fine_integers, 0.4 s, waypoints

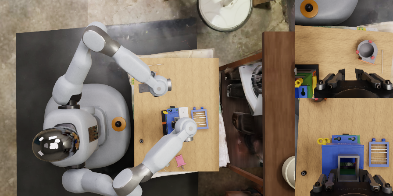R 535 -11 310, 1 -1 -100, 100 -3 1, 44. L 433 190 252, 0 1 -100, 2 100 1, 23. Camera 343 132 1992, 2 1 -100, 99 -12 2
53515,-1083,30996,22456,21789,-3,4399,43345,18977,25216,-374,-31364,-80,2279

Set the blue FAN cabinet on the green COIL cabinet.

53430,-941,30906,22374,21979,-5,0,43339,18935,25207,-415,-31297,50,2350
